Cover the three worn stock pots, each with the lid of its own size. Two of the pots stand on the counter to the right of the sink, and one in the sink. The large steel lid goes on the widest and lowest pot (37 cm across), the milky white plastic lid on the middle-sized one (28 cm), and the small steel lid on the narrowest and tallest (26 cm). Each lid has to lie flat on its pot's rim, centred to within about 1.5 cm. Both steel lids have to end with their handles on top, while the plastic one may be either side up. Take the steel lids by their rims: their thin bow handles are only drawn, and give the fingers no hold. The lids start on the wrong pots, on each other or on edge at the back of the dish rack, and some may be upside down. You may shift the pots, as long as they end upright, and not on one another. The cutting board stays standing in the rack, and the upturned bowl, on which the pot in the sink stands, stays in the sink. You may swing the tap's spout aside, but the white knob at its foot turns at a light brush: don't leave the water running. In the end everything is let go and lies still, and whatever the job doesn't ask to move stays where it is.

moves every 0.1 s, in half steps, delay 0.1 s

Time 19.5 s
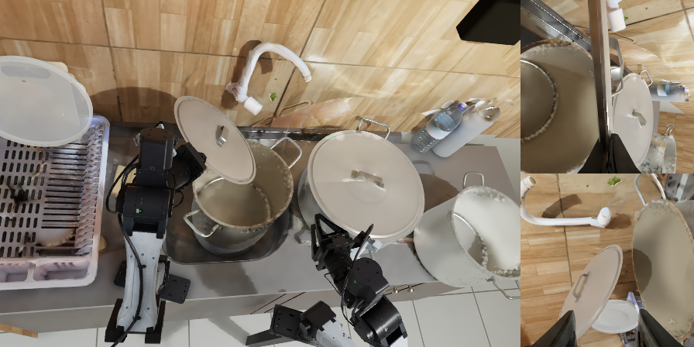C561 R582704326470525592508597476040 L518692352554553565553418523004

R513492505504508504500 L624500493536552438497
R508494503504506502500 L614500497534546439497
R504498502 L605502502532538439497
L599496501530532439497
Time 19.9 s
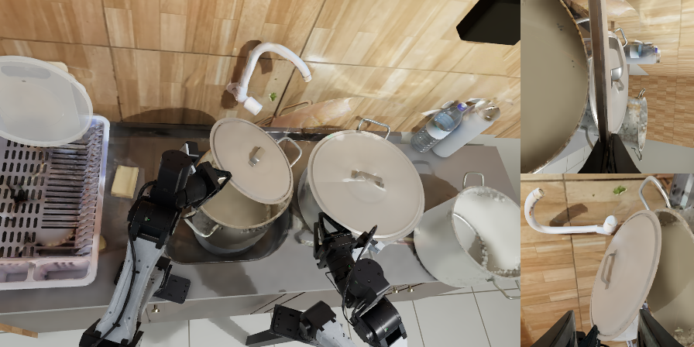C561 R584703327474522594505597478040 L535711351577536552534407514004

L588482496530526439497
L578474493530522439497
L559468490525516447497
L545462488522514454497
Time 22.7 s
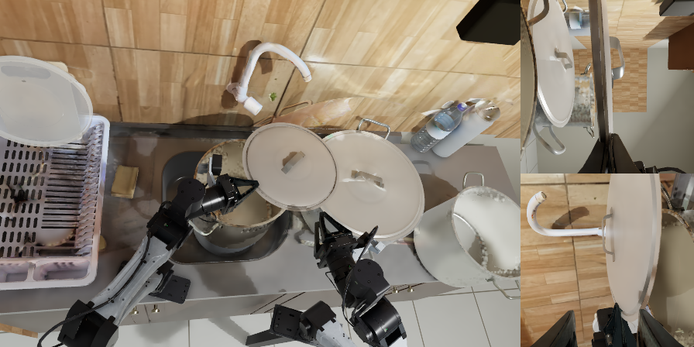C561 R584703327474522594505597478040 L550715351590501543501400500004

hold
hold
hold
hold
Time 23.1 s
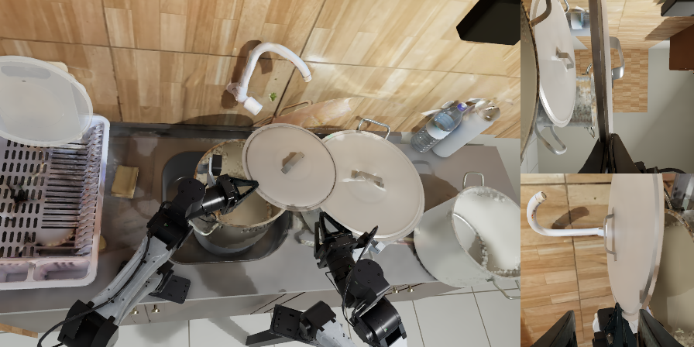C561 R584703327474522594505597478040 L550716351590502543502400501004

hold
R501520506507500507500
R501536512513500513500
R500552520520500518500
R496540526526500524500
R487514535526498522500
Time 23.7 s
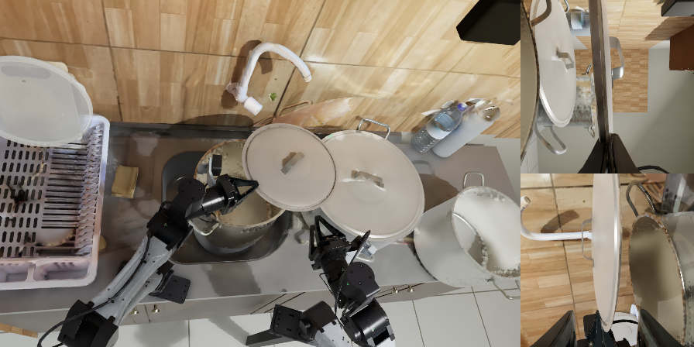C561 R585717329475519595502598480040 L550716351590502543502400501004

R482492540524496518500
R480468548521498514500
R479466554517498512500
R483472550511498509500
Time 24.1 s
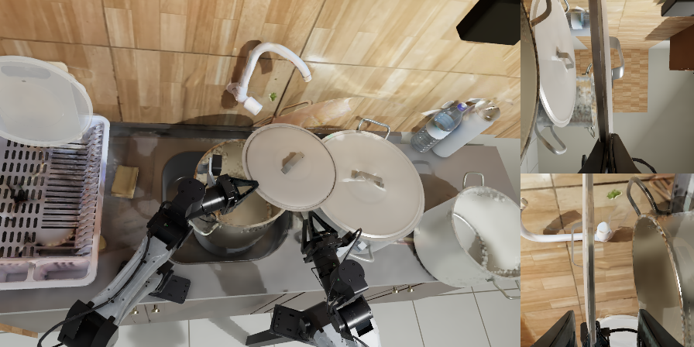C561 R583720334473513595498599486040 L550716351590502543502400501004

R488474541511500507500
R494472525511500507460
R495472513511500507460
R499478508509500507482
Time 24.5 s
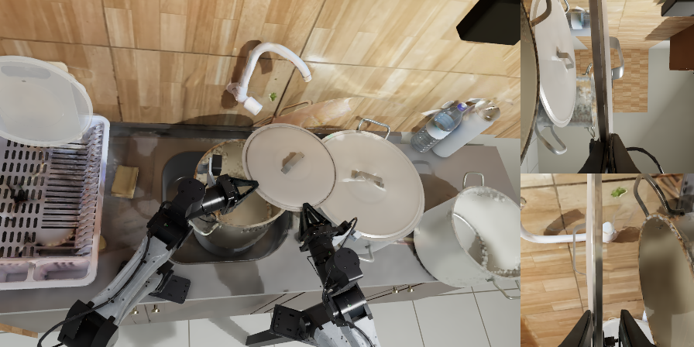C561 R581717340473509596495599489004 L550716351590503543502400503004

R499492506 L500494500
R501492506 L502494500
R499494506 L502496500
R500494504 L502496500
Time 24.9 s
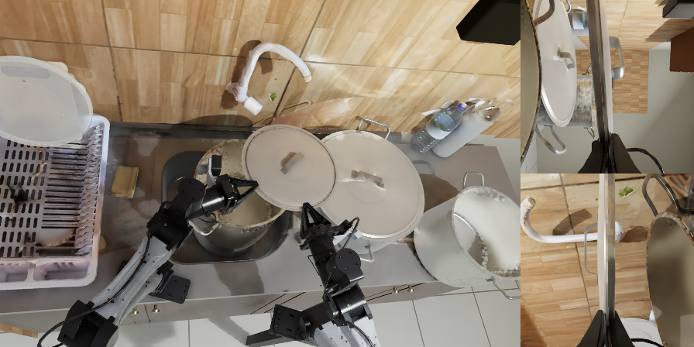C561 R581717340472509596495599490004 L550716351590502543501400502004

R500494504 L500496500
R500494502 L500496500502500500539
R500494502 L502496500502502500539
R500494500 L502502500498502500527
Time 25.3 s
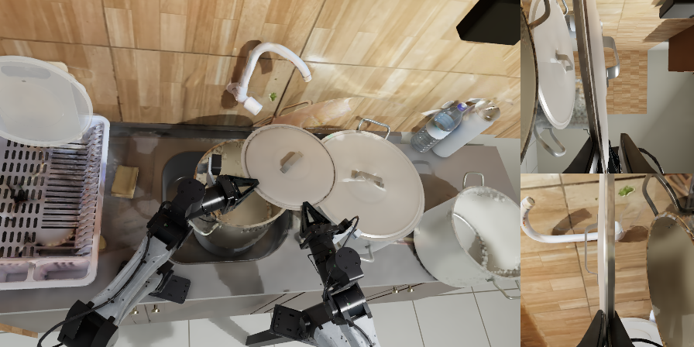C561 R580719341472511595495599487004 L550714351590499544500400497041

R502482496506502503498 L502512500492502501500
R502480496506502501497 L502510498492502501500
R504480496506502501498 L502510498492502501500
R504482498506502501498 L500512498492500501500
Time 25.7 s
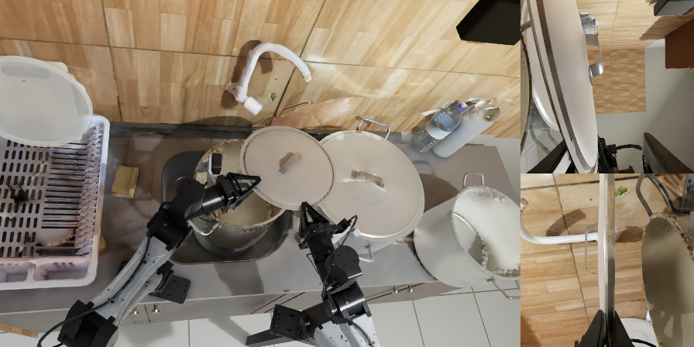C561 R580719341472511595495599487004 L550714351590499543500400497042

R504482498506502501498 L479510490492500501500
R502484498 L458512480492500501500
R502486498 L431514466492500503500
R500488500 L416522458490500505500
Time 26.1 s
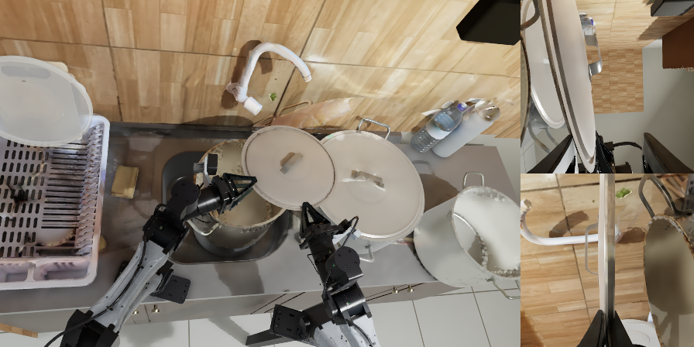C561 R581718341473510596495599489004 L546712349590497544499400496042

R499502484515504491498 L417526472489494511500
R495514466528508481498 L424530485486490517500
R466536453526496477498 L431524518487476529500
R447548449516488480498 L429508541494462539500
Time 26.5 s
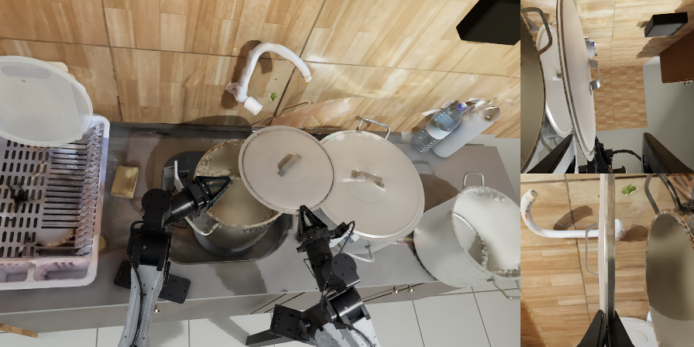C561 R577720335470502595501600498004 L528710349582500558505400494042

R435544466503482488498 L424516563497452551500
R426552477491480493498 L413538584491442559500
R447562493487488495498 L394566596488432567500
R466574503486496497498 L384576595485430576500
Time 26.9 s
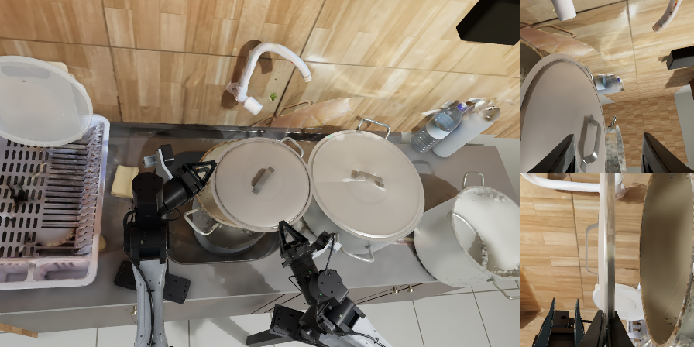C561 R566725329458503590506600500004 L520707357567513573526404494042

R486576505488500499498 L376584590483430580500
R497568506492502501498 L373586584484430584500
R498550504494502505498 L371588578482432586500
R498536502 L366586575482430588500
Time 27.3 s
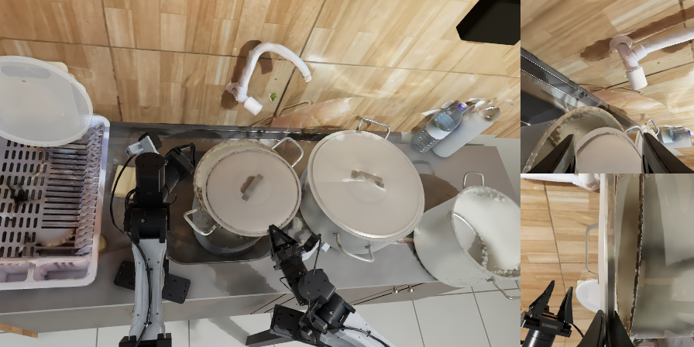C561 R563735330457509590509599495004 L505716371533536587556418512042

R498522502498502504530 L360580573482430588500
R498514502498500504530 L360574569484430590500
R513518471496500500520 L359572563484430590500
R528532439491500493500 L363566557484430588500
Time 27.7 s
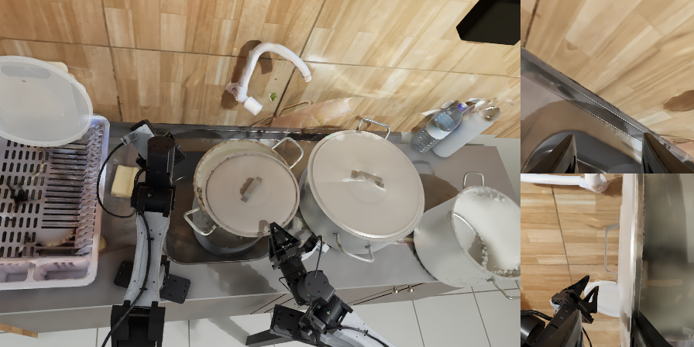C561 R563734330457503590504600498032 L489729384490549587576448538042

R534544429488496477500 L366556553484428588500
R539560442486498459500 L372542548486428588500
R530582475488496419513 L377538542484428586500
R523586488496488392513 L379536533482428584500
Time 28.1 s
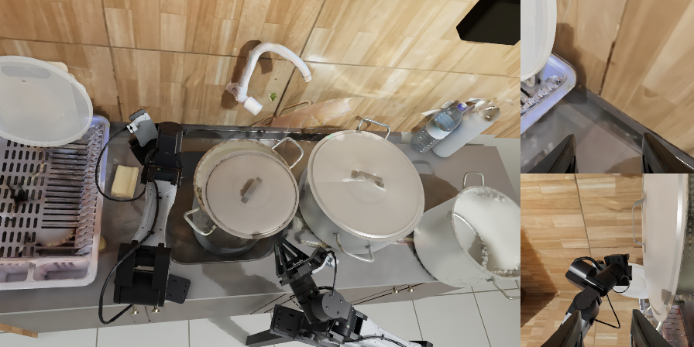C561 R566728318450497587497600502035 L472741396447545572575485565042

R514584495500478373518 L386528527481426578500
R501584490500466365511 L394518522483426574500
R486592481495454360516 L409496514490434561500
R484594475493448360510 L428484503492444549500
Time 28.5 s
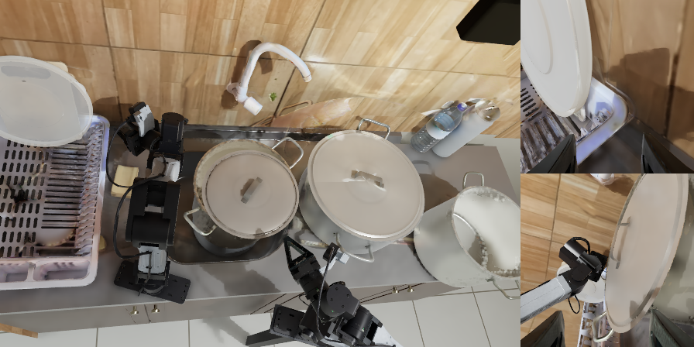C561 R571728319453515587542590507057 L458752405416527548553519583042

R489588471493448364516 L455476488497460532500
R497584472494448366511 L472480482498472520500
R510578473494452368516 L484490479497480510500
R516576474496456370510 L486500481495486507500
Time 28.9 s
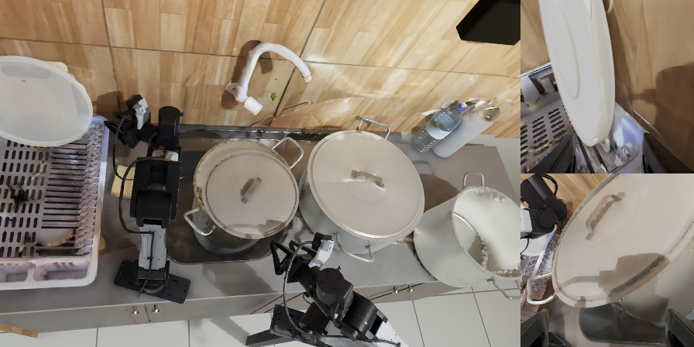C561 R569732318453543577585547525080 L452749407407512534536525590042

R522572474495462386511 L489510485492488505500
R532566479497472398506 L491514485490490505500
R541558484495486426500 L493516487490492503500
R541550486493494448500 L495514490492496501500
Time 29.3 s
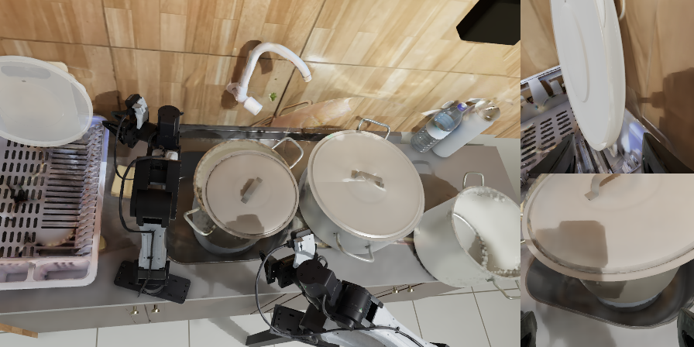C561 R567735316462559571590508542090 L451749406405510530531527591042

R539546488491498465500 L497508494
R535542489489500473500 L500508496
R531538489490502477500 L500508498
R527538489490502479500 L500508498
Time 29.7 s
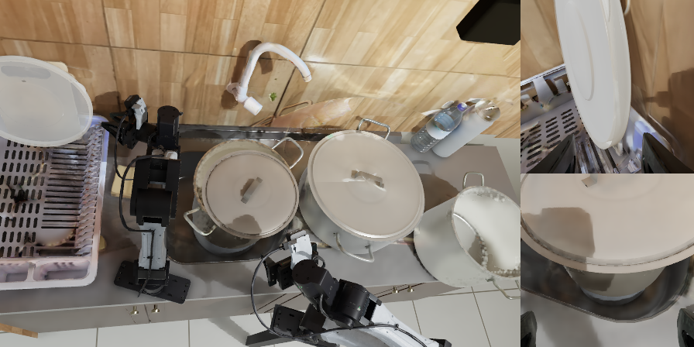C561 R569737315465561571590501544090 L451749405405510529530528591042

R525534490490502481500 L500506498
R521530492491502485500 L500504500
R515524493493502487500
R510518495495502490500
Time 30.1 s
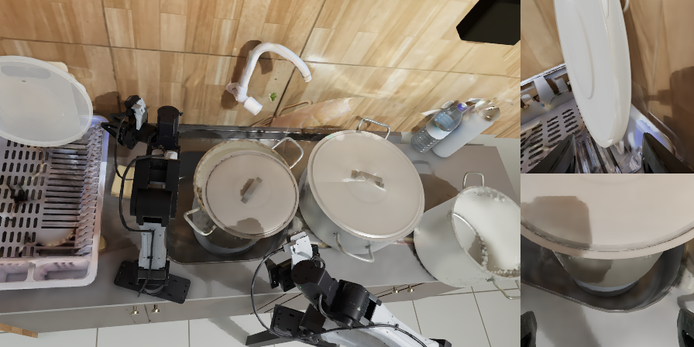C561 R571739314468564570590498543090 L450749405405511528530529591042

R504512498497500494500
R502506500
hold
hold
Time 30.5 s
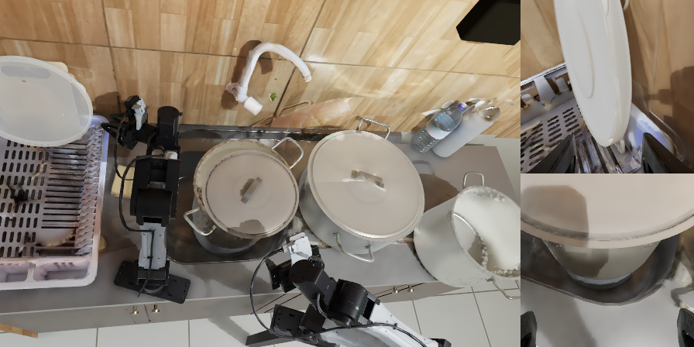C561 R572741314471567569590495543090 L450750405405511528530529591042

hold
R494508525498496502500 L491502511502500500500
R488514547498492502500 L482506522
R478514562500488504500 L469510535504498502500
R455508558503476506500 L460504548506500501500
R440498550503472508500 L456490544510500501500
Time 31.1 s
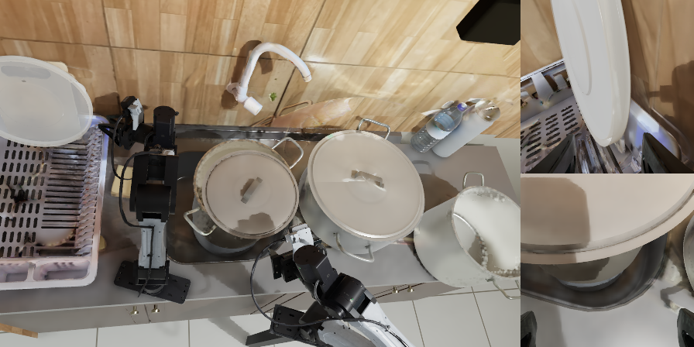C561 R575745322476569568592494539090 L446754407404512526529531591042

R440488546505476508500 L455480536510502501500
R444484545507482507500 L454476524510502503500
R448478545507486509500 L454478520508504503500
R452472549509490511500 L461480518506504503500
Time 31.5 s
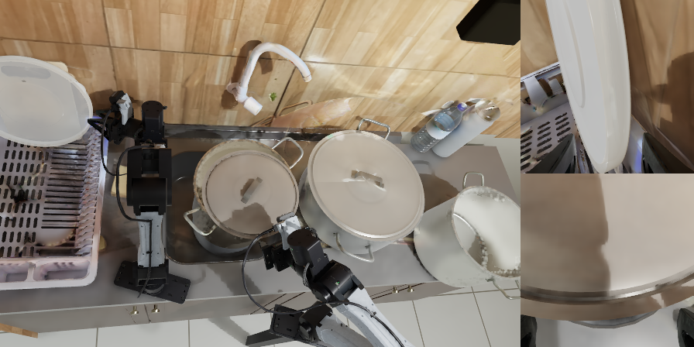C561 R569748328472572564589494545090 L438754409404511525528529592042

R454466550511492513500 L470478519506504501500
R456460546511492513500 L486478519506506501482
R462458542513494513500 L496480520506506503482
R469456531513494513500 L502480500504498504487
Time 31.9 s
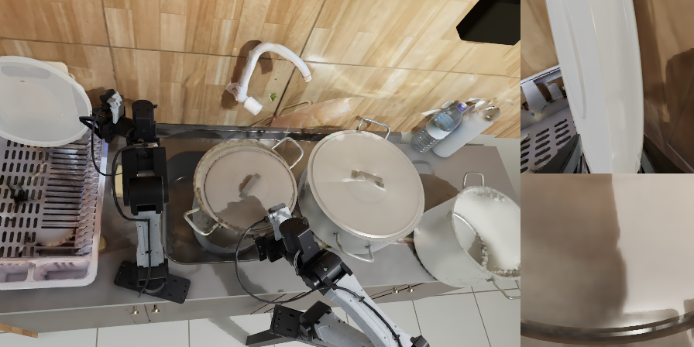C561 R565750333472573563588494547090 L434753410404512527529528591025

R474458523513494513500 L502476482505492506500
R495446490511496511500 L503474466505486506494
R513436463511496511500 L504470451505482508500
R521430448509496511500 L503460445507480507495
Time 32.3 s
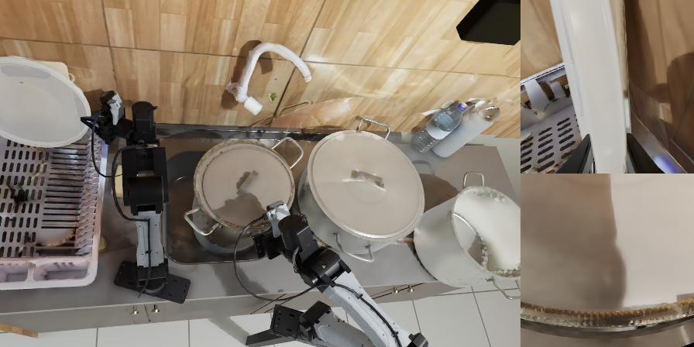C561 R565747333470571564588494547090 L434754406403511523525530592019

R527440443507498507500 L503452444509480509500
R517466462 L501450444511480509482
R508484479 L501450446511480509484
R501492494 L503430445513484507485
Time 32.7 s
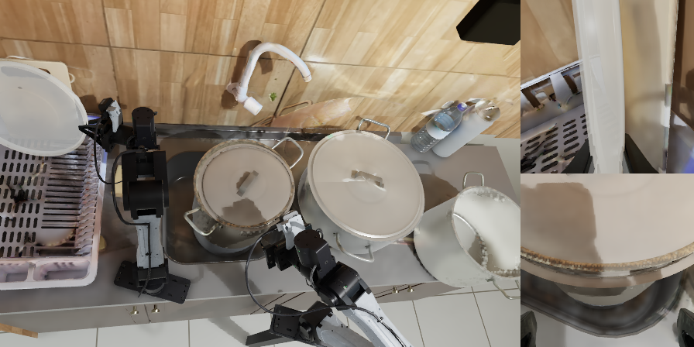C561 R569741326468567567588495548090 L434754399402509516518532593016

R498488498 L503406445515488507485
R494484501 L503394447515490507485
R492482501 L504402451513492505490
R492484501 L502430462506492503490
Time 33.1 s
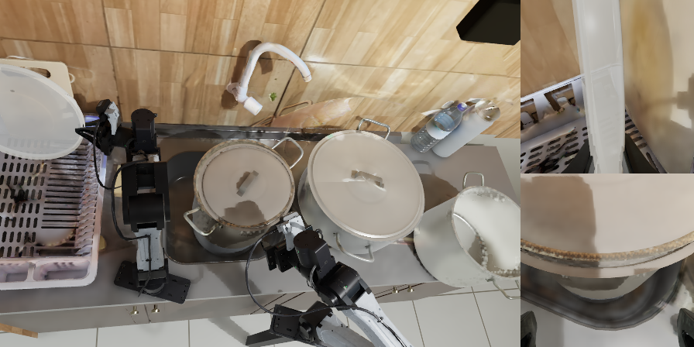C561 R570741326468568566588495547090 L434744393401507514515528595016

R494488501 L503452468500494502490
R496494500 L502468478
L500474482
L501474488502496504490
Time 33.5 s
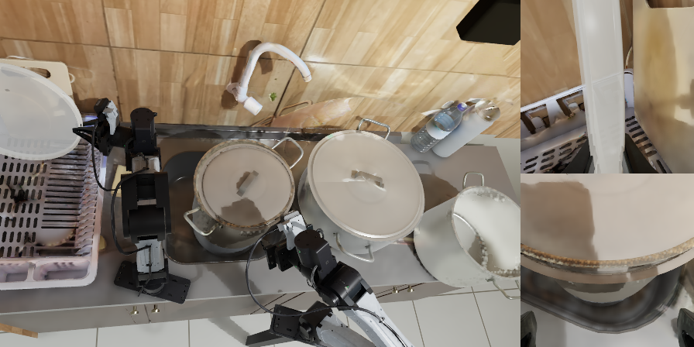C561 R569739326467567567588496547090 L435739390401507513514528595016

L499474488504496504490
L499472488506496503490
L499468490508496503490
L501470492508496503490
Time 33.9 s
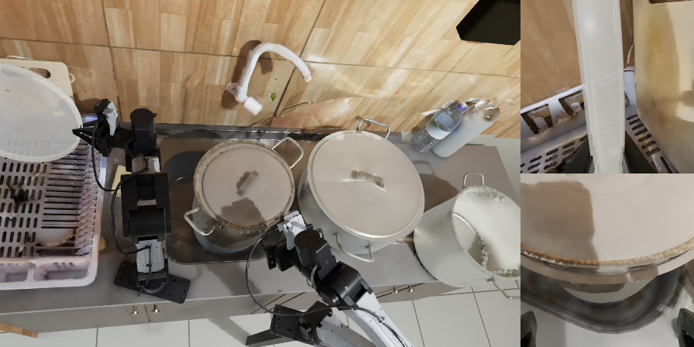C561 R569739326467567567588496547090 L435739389401507512514530594016

L501476494508496503490
L500486498506498501490
L500492502
L500496504
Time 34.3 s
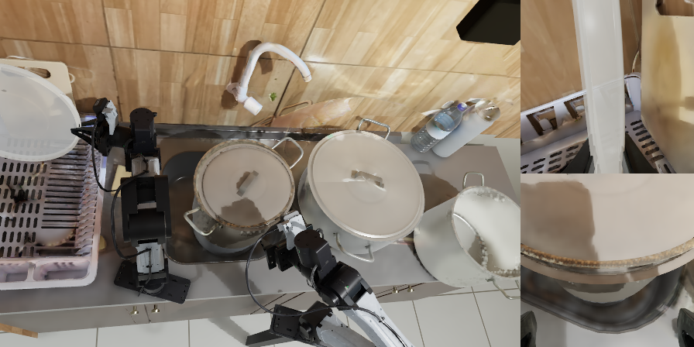C561 R569739326467567567588496547090 L435737388401505511512528595016

L500496504
L500496504
L500496504
L500496504
L500496504
L500496502
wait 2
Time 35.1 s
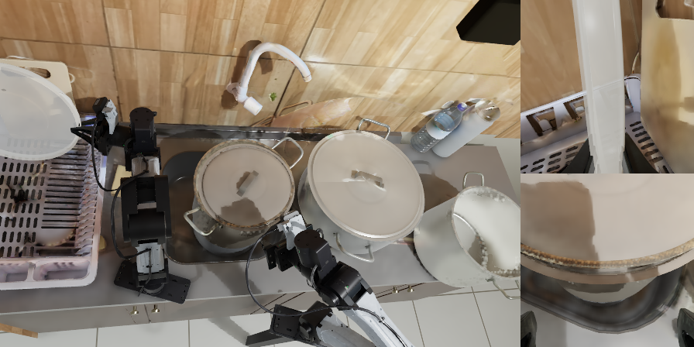C561 R569739326467567567588496547090 L435736388401505511512527596016

hold
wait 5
R500510520498490502500 L503480488496508502490
R502520538498482502500 L506458473494514505490
R494522549498482502500 L513428447493526513490
